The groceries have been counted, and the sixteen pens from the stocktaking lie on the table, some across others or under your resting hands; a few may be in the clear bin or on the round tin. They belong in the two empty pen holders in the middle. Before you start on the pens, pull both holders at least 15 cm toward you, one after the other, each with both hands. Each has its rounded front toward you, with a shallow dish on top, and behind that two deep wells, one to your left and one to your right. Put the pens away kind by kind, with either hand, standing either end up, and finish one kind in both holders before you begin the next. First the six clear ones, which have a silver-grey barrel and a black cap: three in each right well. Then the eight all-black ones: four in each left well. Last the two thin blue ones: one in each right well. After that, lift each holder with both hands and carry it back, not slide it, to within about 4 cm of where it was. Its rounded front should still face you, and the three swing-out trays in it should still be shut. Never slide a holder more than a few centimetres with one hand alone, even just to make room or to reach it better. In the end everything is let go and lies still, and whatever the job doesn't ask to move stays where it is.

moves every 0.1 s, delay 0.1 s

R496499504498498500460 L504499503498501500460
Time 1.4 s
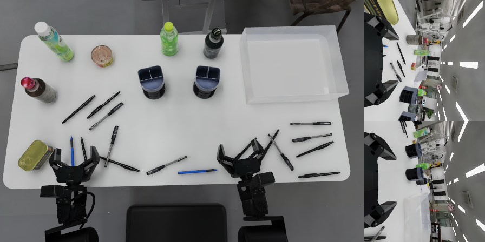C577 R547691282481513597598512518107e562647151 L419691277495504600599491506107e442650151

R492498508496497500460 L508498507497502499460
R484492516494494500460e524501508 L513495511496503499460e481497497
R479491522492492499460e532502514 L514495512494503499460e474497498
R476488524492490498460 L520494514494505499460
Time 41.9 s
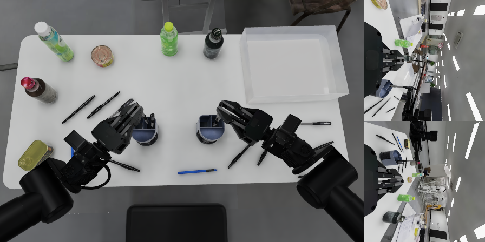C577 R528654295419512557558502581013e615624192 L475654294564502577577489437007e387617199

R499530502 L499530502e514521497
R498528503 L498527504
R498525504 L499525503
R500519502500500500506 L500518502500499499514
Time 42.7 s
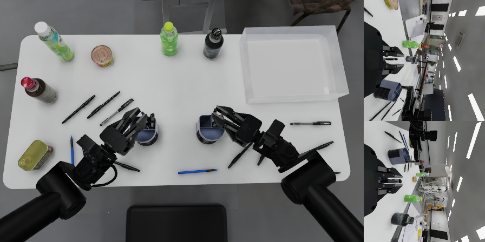C577 R527670296419512557558502582021e607632193 L474670294563502577577488437024e394626199

hold
hold
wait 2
R503497498 L498496498
R505493496 L495492495
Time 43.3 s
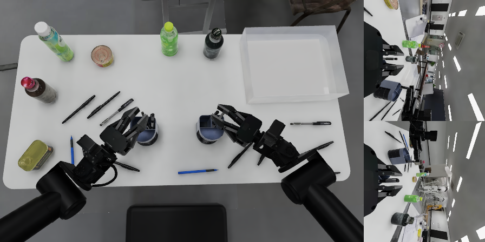C577 R528670296419512557558502582028e608631193 L474669294564502577577488437028e394626199

R513487493499500498500 L490487492499500502500
R519484491499500497500 L487484490498501503500
R528489494498497491500e524476492 L487488497495502507500
R532497496496494486500 L489495504492502510500
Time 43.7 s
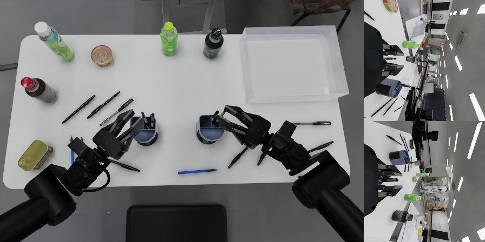C577 R532665294419513557558502582028e613627191 L472665291564504577576489437028e389621197

R536501501496494483500 L491494507492502511500
R535505502496494482500 L491495508492502511500
R534507502496493482500 L491495509491502511500
R534509502495493483500 L491495509491502511500
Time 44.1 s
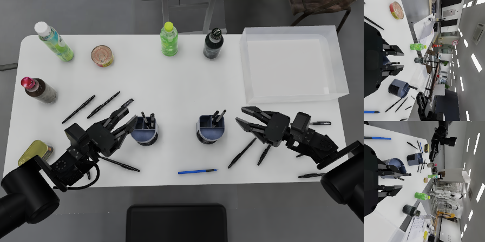C577 R547668293420539546548495587028e621615192 L467666292564528572576492436028e382610197

R534510503495494483500 L492493509492502511500
R535511503495494482500 L492495509492503511500
R535510503496494482500 L492495510492503511500
R535509503496494483500 L491495511492502511500
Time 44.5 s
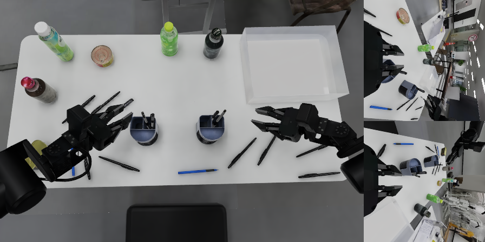C577 R560673293429561535537490592028e624609196 L463667295560549563575494434028e380603200

R535510502495494483500 L492494510492502511500
R535510503495494482500 L494494510492503511500
R534509503495494483500 L494495511492503511500
R533509504496494483500 L493496511492502511500
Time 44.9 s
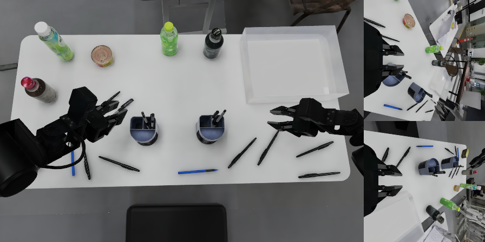C577 R575679294444580523525489596028e624606200 L459667297552567553573497432028e381599206

R532510503496493483500 L493499510492502511500
R532510502495493484500 L494501510492503510500
R533511503495494484500 L494506510491503510500e518501523
R533511503495494484500 L493510510492502511500e520502524
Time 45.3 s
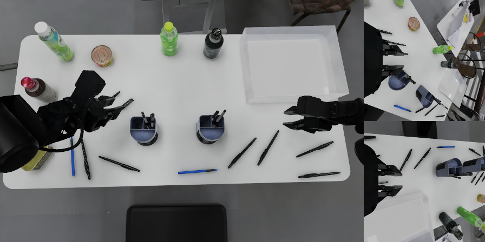C577 R589684294465593513512491599028e623605205 L455669300542581541571499429028e386597214

R520506502497496490500 L498506507495501506500
R520506503498497492500 L497515507495501506500
R528510501497496490500 L492528508493502509500
R531511501497497490500 L493531507492502509500
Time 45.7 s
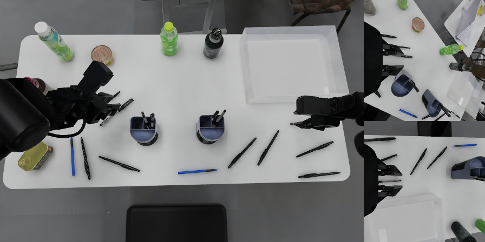C577 R598687295478597507505494600028e621605209 L453673302534588533570500429028e391597221

R519506501498498494500 L496519505495501506500
R516505501498498495500 L497515504497501505500
R517506501499497494500 L496517504496501505500
R516506501499498495500 L497517502496501504500
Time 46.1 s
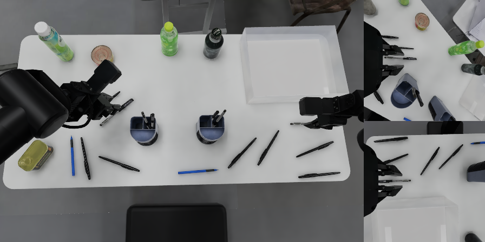C577 R609691295490599503500497600028e619606212 L450684304526594524568500427028e399599228

R512504501499499496500 L498513503497501504500
R510503501499499497500 L498511503498501503500
R508503501499499498500 L499508502498501502500
R508503500499499497500 L498507501498500502500
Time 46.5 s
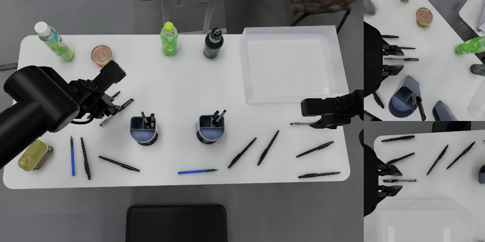C577 R614693296496600502498498600028e618606213 L449690305521596519567500426028e404600231

R507502500 L499507502499500502500
R506502500499499498500 L499507502499501502500
R507502501499499498500 L499507501498501502500
R503501501 L500504501
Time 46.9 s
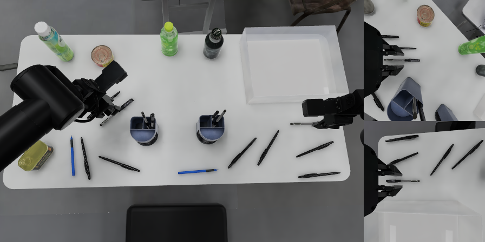C577 R617694296499600500496500600028e617606214 L448693306519597517567500425028e406601233

hold
hold
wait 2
R495505500 L505505504
R490510500 L509509508
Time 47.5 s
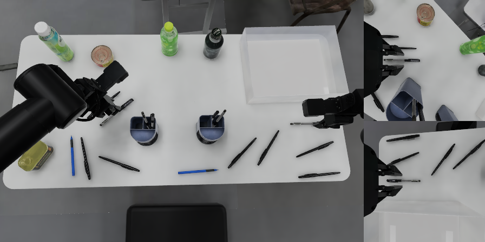C577 R617694296500600500496500600028e617606215 L448693306518597516567500425028e408601233

R482518500 L516517511
R476523499 L519523514
R476525498 L520525513
R479524498500500500500 L518524512
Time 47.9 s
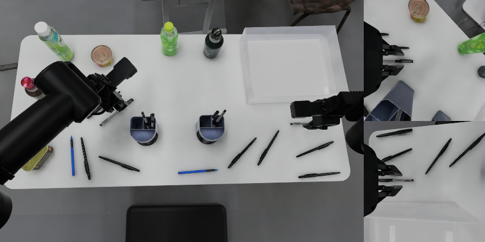C577 R610701296500600500496500600028e614610216 L454700312518597517566500425028e418604237

R489521498 L510522506
R496518498 L504520501
R501512499500501500482 L500514498500499501482
R500508499500501500482 L500509498500499501482
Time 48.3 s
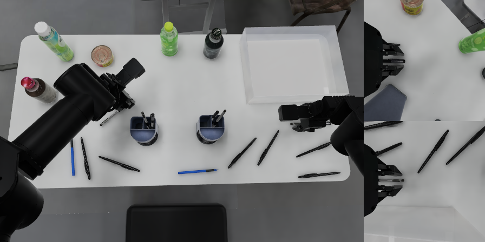C577 R606708296500600501496499600026e610613217 L457707315518597517567500425026e429608239

R500504499500500500483 L501505498499500500483
R500502499500500500492 L501503499499500499492
R500501500500500500490 L500502499500500500487
R500501500500500500492 L500502498500500500487
